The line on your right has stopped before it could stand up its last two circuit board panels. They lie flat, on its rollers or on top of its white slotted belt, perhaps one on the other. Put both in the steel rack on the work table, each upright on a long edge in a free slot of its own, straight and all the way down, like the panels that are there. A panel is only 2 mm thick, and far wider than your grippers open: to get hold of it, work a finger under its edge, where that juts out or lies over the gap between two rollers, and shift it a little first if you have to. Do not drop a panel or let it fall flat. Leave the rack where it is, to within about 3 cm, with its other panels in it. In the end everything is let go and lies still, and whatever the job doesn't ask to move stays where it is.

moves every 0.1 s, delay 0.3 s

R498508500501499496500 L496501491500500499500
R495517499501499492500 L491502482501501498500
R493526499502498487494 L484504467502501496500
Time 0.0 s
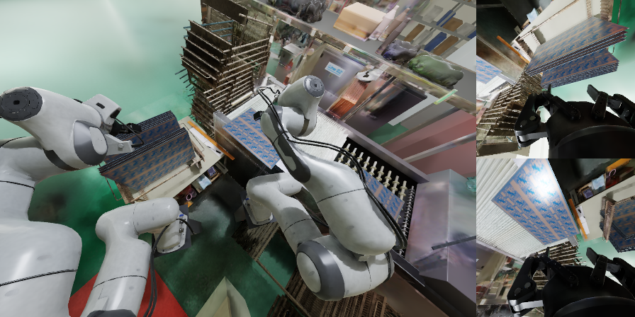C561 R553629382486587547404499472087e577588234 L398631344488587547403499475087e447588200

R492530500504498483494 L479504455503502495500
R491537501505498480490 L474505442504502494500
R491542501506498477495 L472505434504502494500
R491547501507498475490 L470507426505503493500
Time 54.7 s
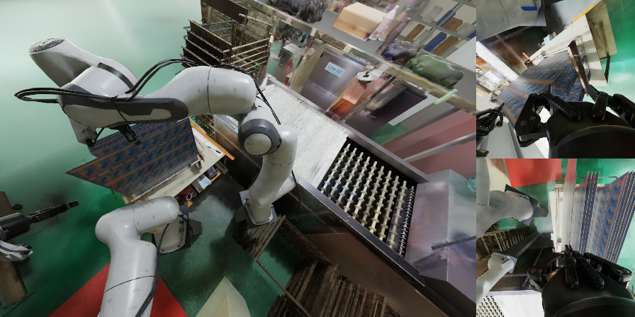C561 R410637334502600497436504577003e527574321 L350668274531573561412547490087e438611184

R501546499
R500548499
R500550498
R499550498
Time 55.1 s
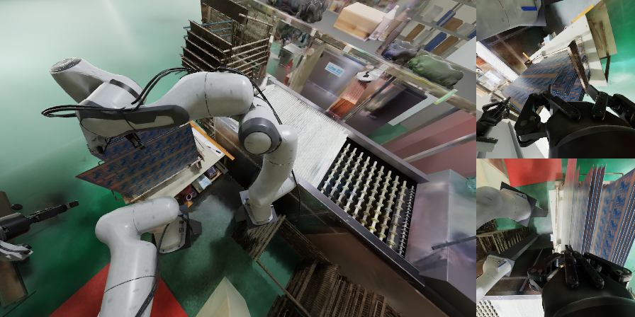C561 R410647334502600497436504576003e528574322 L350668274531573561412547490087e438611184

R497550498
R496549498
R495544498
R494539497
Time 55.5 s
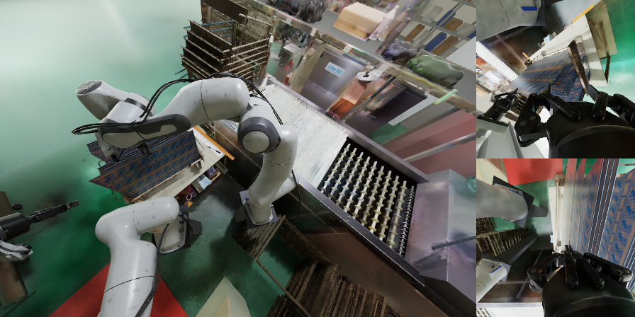C561 R411663334502600496436505576003e528575323 L350668274531573561412547490087e438611184

R494532496
R493526496
R494522496
R493520496
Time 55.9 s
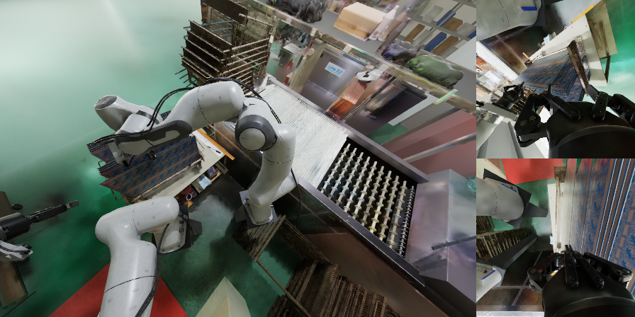C561 R411673335502600495435505576003e527577325 L350668274531573561412547490087e438611184

R493520496
R493520495e488508501
R493520495e488508501
R494520495
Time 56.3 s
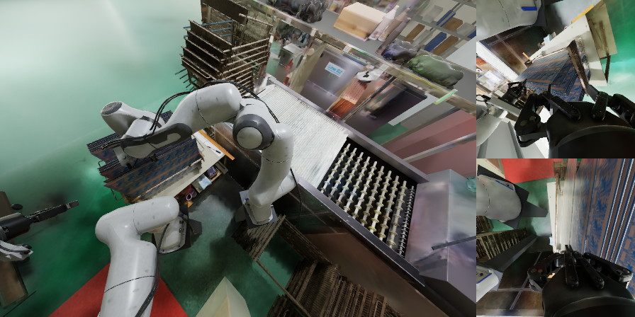C561 R411679335502600495435505576003e525578326 L350668274531573561412547490087e438611184

R495515494
R495511495
R494507495
R494506495
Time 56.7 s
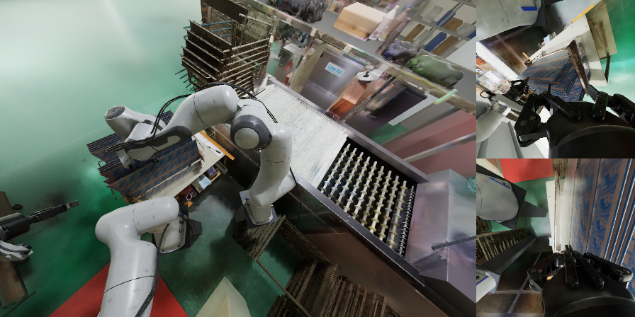C561 R411683335502600496435505576003e524579327 L350668274531573561412547490087e438611184

R494506495
R494505495
R495503497
R496502499
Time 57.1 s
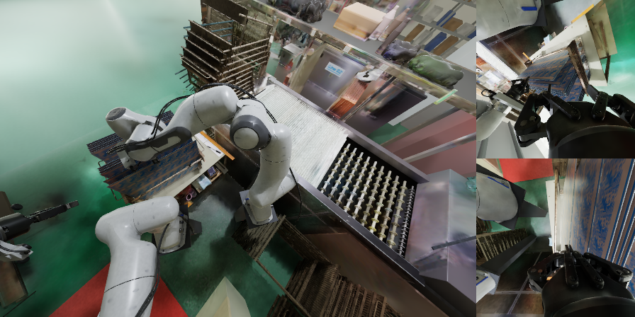C561 R411684334502600496436504576003e524579327 L350668274531573561412547490087e438611184

R497501500
R498501500
R499501499
R500501498
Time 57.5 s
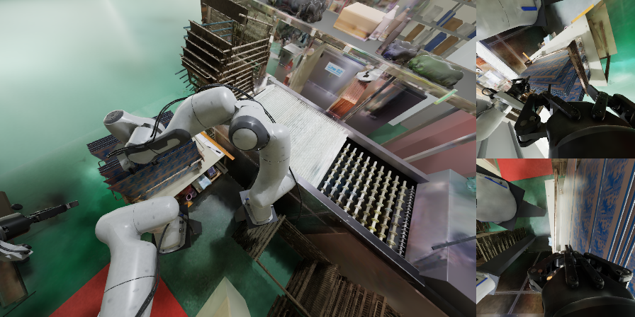C561 R410684334502600498436503577003e523580327 L350668274531573561412547490087e438611184

R501501497
R501501497
R502501497
R502501497
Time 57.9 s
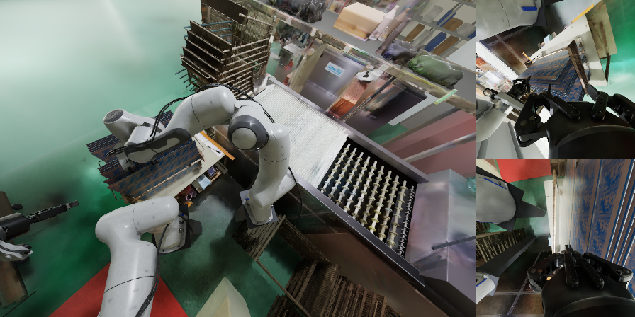C561 R409684334502600497436503577003e522580327 L350668274531573561412547490087e438611184

R502501498
R502501498
R502501498500500499540
R502501499500500499540
R501501499500500500540
R501500502500500500531
